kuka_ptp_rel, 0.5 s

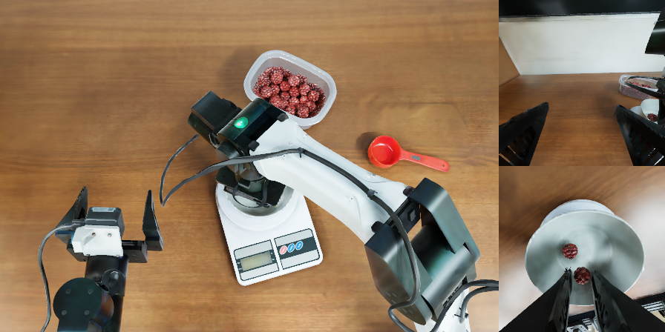R joints 46 119 96 -68 1 71, 280 37 82, 0 -1 -100, -42 -91 1, 23. L joints -2 0 0 -5 -1 2, 244 240 171, 99 -1 -10, -2 -100 -2, 95. Camera 29 35 897, 34 1 -94, 0 -100 -1

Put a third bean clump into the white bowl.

R: PTP_REL {A1 -0.01, A2 -0.18, A3 -0.22, A4 0.13, A5 -0.06, A6 -0.05}
R: GRIP(29.8)
